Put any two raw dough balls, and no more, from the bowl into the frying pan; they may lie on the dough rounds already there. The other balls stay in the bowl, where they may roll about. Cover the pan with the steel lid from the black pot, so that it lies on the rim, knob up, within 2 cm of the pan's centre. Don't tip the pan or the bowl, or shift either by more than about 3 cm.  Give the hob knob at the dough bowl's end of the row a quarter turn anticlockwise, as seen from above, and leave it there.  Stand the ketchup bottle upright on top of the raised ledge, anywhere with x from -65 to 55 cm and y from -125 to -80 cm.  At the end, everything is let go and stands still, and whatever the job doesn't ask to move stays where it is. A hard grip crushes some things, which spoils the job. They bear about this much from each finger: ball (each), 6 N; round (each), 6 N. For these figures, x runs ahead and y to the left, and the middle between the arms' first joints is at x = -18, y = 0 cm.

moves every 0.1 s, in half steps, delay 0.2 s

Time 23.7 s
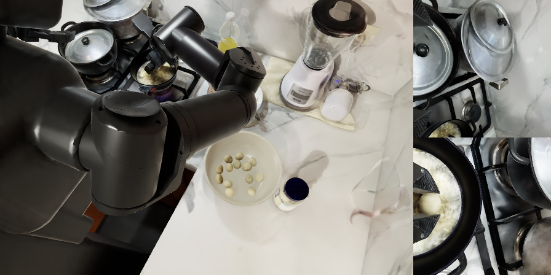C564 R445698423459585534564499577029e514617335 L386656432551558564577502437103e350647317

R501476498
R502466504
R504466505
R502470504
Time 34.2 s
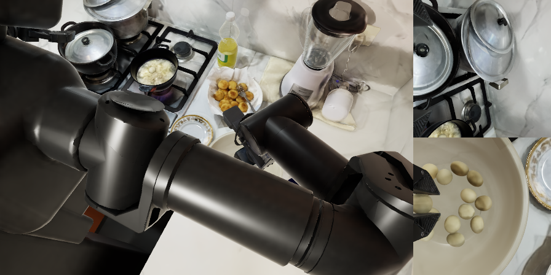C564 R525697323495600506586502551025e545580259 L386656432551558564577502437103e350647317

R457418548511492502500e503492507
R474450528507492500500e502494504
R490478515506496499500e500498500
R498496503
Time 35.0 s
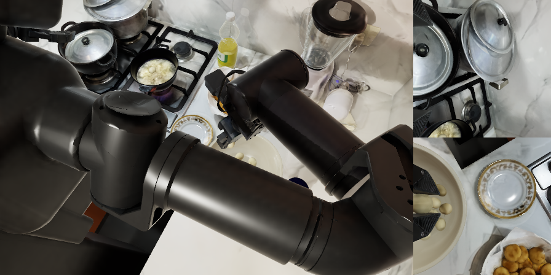C564 R514677335490598515583500555025e546578262 L386656432551558564577502437103e350647317

R496502509e503504507
R482506534507500504500e505516521
R462510571515502510500e509528537
R442514596518504512500e511542558
R424514620522506515500e511554580
R410510640525508517500e506558594
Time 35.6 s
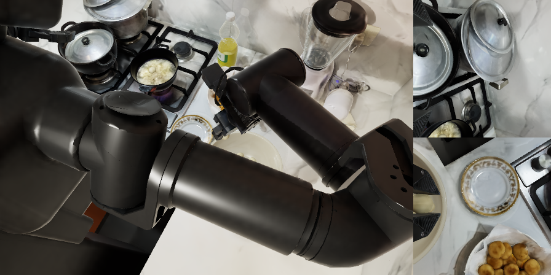C564 R508678345487597522584499554025e547582267 L386656432551558564577502437103e350647317

R402506648525512517500e497560607
R394502648523516516500e486562616
R391500643519518515500e475558623
R390500633513520513500e462552627
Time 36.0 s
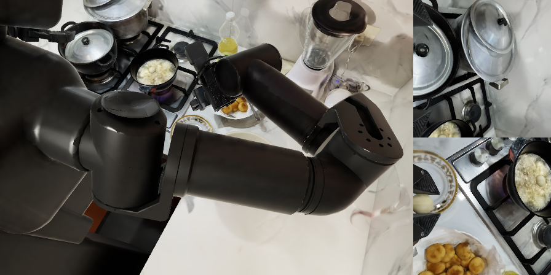C564 R490680374479589540589500546025e547593286 L386656432551558564577502437103e350647317

R396502621509524508500e451546626
R400504604505524503500e441538619
R408506582502524501500e434528608
R419506566498522499500e434520593
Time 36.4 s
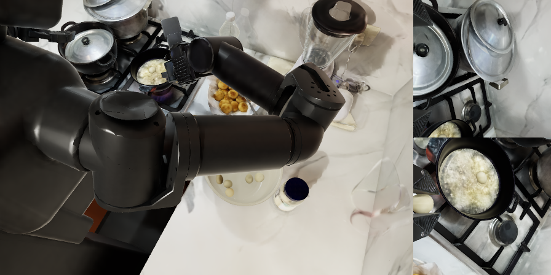C564 R467680403482583553596503527025e538604313 L386656432551558564577502437103e350647317

R431508548496518495500e437514578
R445504535496516495500e445508564
R459502521498512496500e458504544
R478502511499506497500e476502525
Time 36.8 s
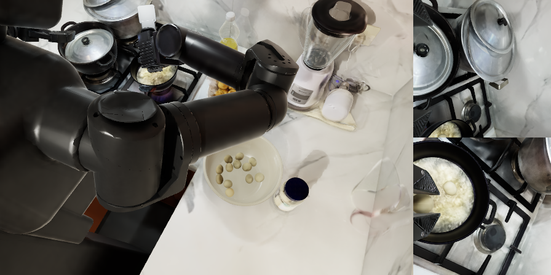C564 R454681414492585553599501512025e527608329 L386656432551558564577502437103e350647317

R488502504e488502511
hold
hold
hold
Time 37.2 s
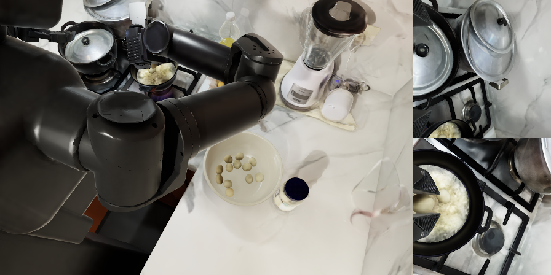C564 R451681416495585553600500510024e522608334 L386656432551558564577502437103e350647317

hold
R500512500
R500524500
R498532496
R496534495
R498532496
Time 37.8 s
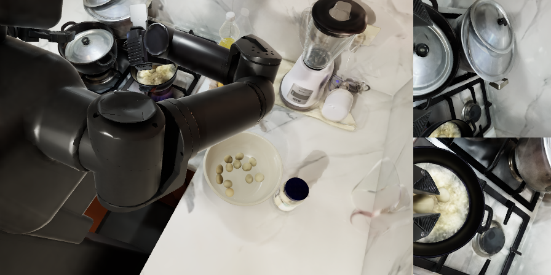C564 R451684416495585553600500509024e522609334 L386656432551558564577502437103e350647317

R498532496
R498532496
R498534496
R498534496
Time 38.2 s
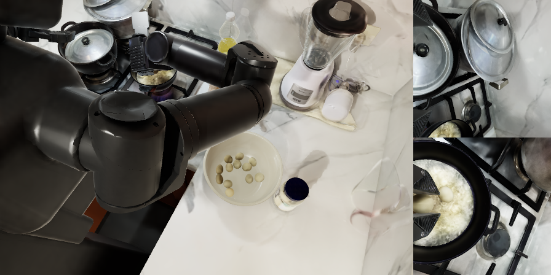C564 R451690416495585553600500509024e521612333 L386656432551558564577502437103e350647317

R498532496
R497532498
R497532498
R498520496498500499522
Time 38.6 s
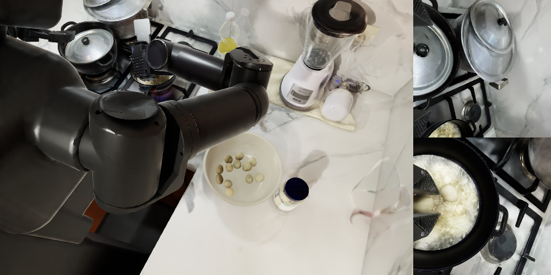C564 R451696416495585553600500509024e519614333 L386656432551558564577502437103e350647317

R498508496498500499522
R497490498500500500517
R499478497500500500506
R502468501
